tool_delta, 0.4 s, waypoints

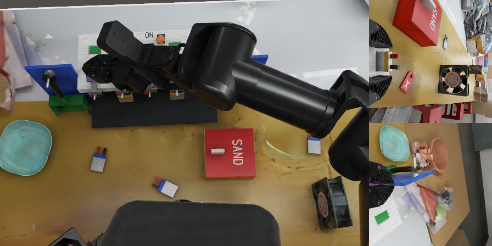R -201 821 352, -78 57 24, 30 0 95, 0. L 24 1060 57, 87 40 28, 31 0 -95, 45. Camera 1104, 0 96 27, 100 0 0

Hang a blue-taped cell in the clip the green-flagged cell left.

R500500500 L505499478500500500501
